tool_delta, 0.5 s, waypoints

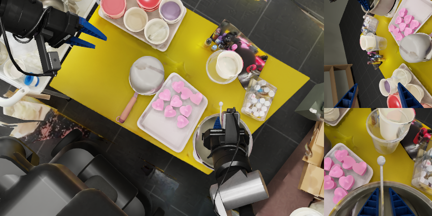R 169 1143 11, -1 80 60, 100 0 3, 14. L -164 983 206, 79 58 -22, -61 77 -19, 53. Camera 1287, 0 100 4, 100 0 0

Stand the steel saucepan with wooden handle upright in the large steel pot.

R503489443505496489505 L500500500500500500501
